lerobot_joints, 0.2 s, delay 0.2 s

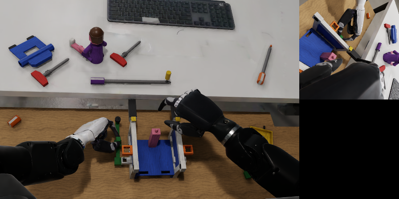R joints -29 -20 45 0 -44 8 1, 428 57 58, 18 68 -71, 58 51 64, 28, tips -22 91 167, -23 139 175, -27 102 120, -46 104 116, -64 103 111. L joints -50 41 -99 16 -36 1 31, 426 154 -74, 3 -73 -68, 100 7 -3, 13, tips -5 96 163, -4 133 173, 7 99 121, 26 105 118, 44 109 116. Camera 8 192 713, 57 -13 -81, -2 -99 14
{"right_j1.pos": -29.2, "right_j2.pos": -19.8, "right_j3.pos": 44.7, "right_j4.pos": 0.5, "right_j5.pos": -43.8, "right_j6.pos": 7.6, "right_j7.pos": 1.4, "right_grip.pos": 29, "right_thumb_x.pos": -21.8, "right_thumb_y.pos": 90.8, "right_thumb_z.pos": 166.9, "right_index_x.pos": -23.1, "right_index_y.pos": 139.1, "right_index_z.pos": 174.9, "right_middle_x.pos": -27.0, "right_middle_y.pos": 101.9, "right_middle_z.pos": 120.4, "right_ring_x.pos": -45.6, "right_ring_y.pos": 104.1, "right_ring_z.pos": 115.9, "right_little_x.pos": -63.9, "right_little_y.pos": 102.5, "right_little_z.pos": 111.1, "left_j1.pos": -50.0, "left_j2.pos": 40.8, "left_j3.pos": -99.4, "left_j4.pos": 15.7, "left_j5.pos": -36.4, "left_j6.pos": 0.7, "left_j7.pos": 30.9, "left_grip.pos": 14, "left_thumb_x.pos": -5.3, "left_thumb_y.pos": 95.8, "left_thumb_z.pos": 162.7, "left_index_x.pos": -4.3, "left_index_y.pos": 132.7, "left_index_z.pos": 172.7, "left_middle_x.pos": 6.6, "left_middle_y.pos": 99.2, "left_middle_z.pos": 121.5, "left_ring_x.pos": 25.7, "left_ring_y.pos": 105.5, "left_ring_z.pos": 118.1, "left_little_x.pos": 44.3, "left_little_y.pos": 108.6, "left_little_z.pos": 115.6}

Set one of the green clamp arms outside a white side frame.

{"right_j1.pos": -29.2, "right_j2.pos": -19.8, "right_j3.pos": 44.7, "right_j4.pos": 0.5, "right_j5.pos": -43.8, "right_j6.pos": 7.6, "right_j7.pos": 1.4, "right_grip.pos": 36, "right_thumb_x.pos": -21.7, "right_thumb_y.pos": 91.2, "right_thumb_z.pos": 166.7, "right_index_x.pos": -23.0, "right_index_y.pos": 138.6, "right_index_z.pos": 174.8, "right_middle_x.pos": -27.0, "right_middle_y.pos": 101.9, "right_middle_z.pos": 120.4, "right_ring_x.pos": -45.6, "right_ring_y.pos": 104.1, "right_ring_z.pos": 115.9, "right_little_x.pos": -63.9, "right_little_y.pos": 102.5, "right_little_z.pos": 111.1, "left_j1.pos": -49.5, "left_j2.pos": 38.7, "left_j3.pos": -99.3, "left_j4.pos": 16.4, "left_j5.pos": -36.5, "left_j6.pos": 2.0, "left_j7.pos": 31.9, "left_grip.pos": 0, "left_thumb_x.pos": -5.3, "left_thumb_y.pos": 95.7, "left_thumb_z.pos": 162.8, "left_index_x.pos": -4.3, "left_index_y.pos": 132.8, "left_index_z.pos": 172.8, "left_middle_x.pos": 6.6, "left_middle_y.pos": 99.2, "left_middle_z.pos": 121.5, "left_ring_x.pos": 25.7, "left_ring_y.pos": 105.5, "left_ring_z.pos": 118.1, "left_little_x.pos": 44.3, "left_little_y.pos": 108.6, "left_little_z.pos": 115.7}
